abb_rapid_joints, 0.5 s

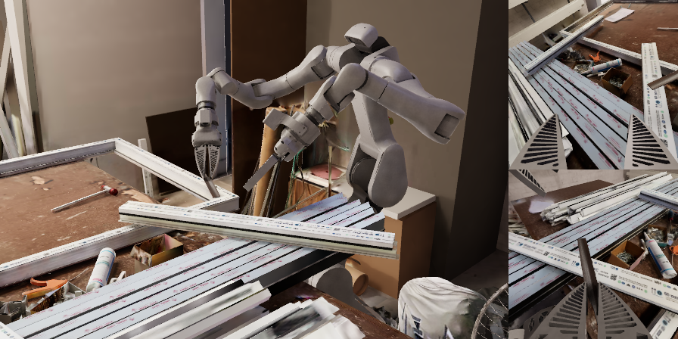R joints -23 -37 -39 -104 20 -60 57, 567 24 243, 19 68 -71, 96 -29 -3, 17. L joints 79 79 -33 -127 -86 76 8, 532 357 330, 68 -10 -72, -40 -88 -25, 119. Camera 997 1693 887, -31 -89 -34, -94 34 0
T_ROB_R: MoveAbsJ [-23.5,-37.5,-39.5,-103.9,20.2,-60.4,57.3], vmax, fine, tool0;
T_ROB_R: g_MoveTo 16.9;
T_ROB_L: MoveAbsJ [79.1,78.7,-33.3,-127.2,-86.2,75.5,8.2], vmax, fine, tool0;
T_ROB_L: g_MoveTo 118.6;

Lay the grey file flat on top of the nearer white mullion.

T_ROB_R: MoveAbsJ [-19.7,-32.1,-45.7,-101.3,18.9,-56.8,59.4], vmax, fine, tool0;
T_ROB_R: g_MoveTo 0.0;
T_ROB_L: g_MoveTo 120.0;
